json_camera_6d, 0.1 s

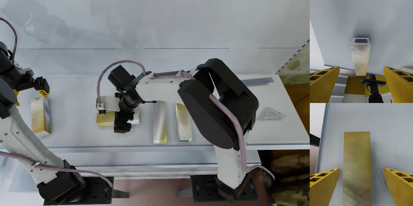R -147 53 652, -51 47 72, -10 -86 49, 93. L -465 -16 622, 8 68 73, 93 -31 19, 94. Camera 620, 1 -50 -87
{"right": {"position": [-0.147, 0.053, 0.652], "rotation": [-0.853, -0.180, -0.490, -0.102, -0.864, 0.493], "gripper": 0.093}, "left": {"position": [-0.465, -0.016, 0.622], "rotation": [-0.361, -0.666, 0.653, 0.929, -0.314, 0.193], "gripper": 0.094}}

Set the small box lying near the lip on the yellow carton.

{"right": {"position": [-0.140, 0.063, 0.660], "rotation": [-0.860, -0.178, -0.478, -0.102, -0.858, 0.503], "gripper": 0.088}, "left": {"position": [-0.466, -0.009, 0.629], "rotation": [-0.356, -0.643, 0.678, 0.930, -0.318, 0.187], "gripper": 0.094}}
